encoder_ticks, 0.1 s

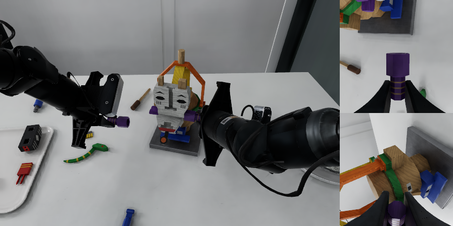R joints 37 97 -42 43 -26 79, 386 -93 127, 84 23 -49, -53 17 -83, 15. L joints -15 101 -65 -35 31 114, 397 120 114, 41 -38 -83, -87 12 -49, 15. Camera -2 -21 470, 76 1 -65, 0 -100 -1
2471,3152,1566,2537,1750,2947,15,1879,3195,1305,1653,2405,3343,15

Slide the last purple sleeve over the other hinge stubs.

2476,3153,1559,2533,1756,2949,0,1858,3213,1260,1662,2374,3371,0
